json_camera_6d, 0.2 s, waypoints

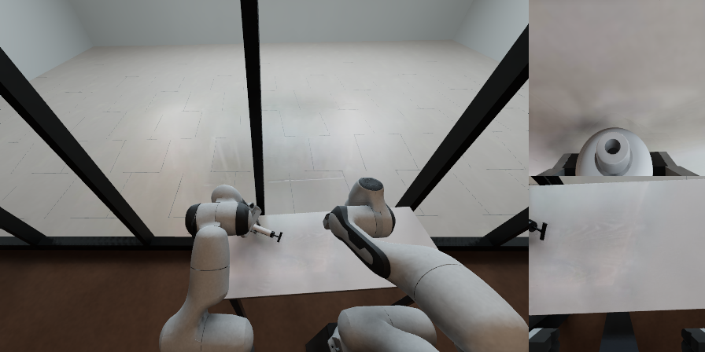R 328 216 850, 2 69 73, 100 -3 0, 78. L -45 310 1256, 60 73 34, 43 -65 63, 34. Camera 1153, -2 -69 -72
{"right": {"position": [0.328, 0.216, 0.850], "rotation": [-0.021, -0.725, 0.688, 1.000, -0.029, -0.001], "gripper": 0.078}, "left": {"position": [-0.045, 0.310, 1.256], "rotation": [-0.678, 0.234, 0.696, 0.428, -0.645, 0.633], "gripper": 0.034}}

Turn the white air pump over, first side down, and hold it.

{"right": {"position": [0.328, 0.216, 0.850], "rotation": [-0.021, -0.725, 0.688, 1.000, -0.029, -0.001], "gripper": 0.078}, "left": {"position": [-0.045, 0.302, 1.204], "rotation": [-0.757, 0.350, 0.552, 0.381, -0.450, 0.808], "gripper": 0.027}}
